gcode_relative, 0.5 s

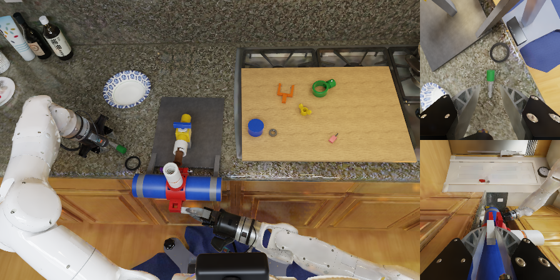R 277 126 63, 34 94 1, -1 0 100, 14. L 520 406 68, 21 -23 -95, -82 48 -30, 39. Camera -12 0 1031, 49 6 -87, 0 -100 -7

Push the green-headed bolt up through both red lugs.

T1 G91 G1 X0.0 Y0.0 Z0.0 A0.0 B0.0 C0.0 S0.0
T2 G91 G1 X4.9 Y-6.9 Z-26.8 A0.4 B-0.5 C0.1 S39.4
